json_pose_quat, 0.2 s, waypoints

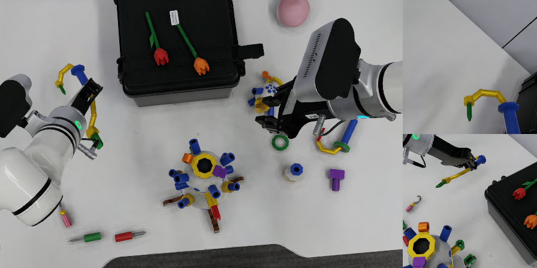R 386 -84 271, 17 53 -83, 91 -40 -7, 28. L 474 210 158, 66 -4 -75, 52 -70 49, 14. Camera 160 27 977, 27 -1 -96, -5 -100 0
{"right": {"position": [0.386, -0.084, 0.271], "rotation": [0.188, -0.806, -0.514, -0.225], "gripper": 0.028}, "left": {"position": [0.474, 0.210, 0.158], "rotation": [0.153, 0.867, 0.353, 0.318], "gripper": 0.014}}

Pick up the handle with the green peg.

{"right": {"position": [0.392, -0.077, 0.294], "rotation": [0.204, -0.835, -0.451, -0.241], "gripper": 0.029}, "left": {"position": [0.470, 0.193, 0.192], "rotation": [0.197, 0.838, 0.425, 0.281], "gripper": 0.000}}
